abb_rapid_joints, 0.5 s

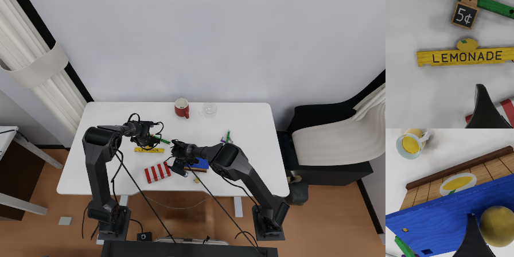R joints 54 135 -87 -22 46 -83, 293 22 94, 24 -12 -96, 44 90 0, 45. L joints -12 120 -61 7 26 -17, 367 226 110, 16 -2 -99, -6 -100 1, 29. Camera -135 -16 1090, 52 1 -85, 1 -100 -1
T_ROB_R: MoveAbsJ [54.0,135.5,-87.4,-21.8,45.5,-82.7], vmax, fine, tool0;
T_ROB_R: g_MoveTo 45.2;
T_ROB_L: MoveAbsJ [-11.7,119.5,-61.3,7.4,26.1,-16.6], vmax, fine, tool0;
T_ROB_L: g_MoveTo 29.4;

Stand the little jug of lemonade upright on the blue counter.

T_ROB_R: MoveAbsJ [55.1,131.5,-86.5,-20.8,48.8,-83.5], vmax, fine, tool0;
T_ROB_R: g_MoveTo 45.3;
T_ROB_L: g_MoveTo 29.7;
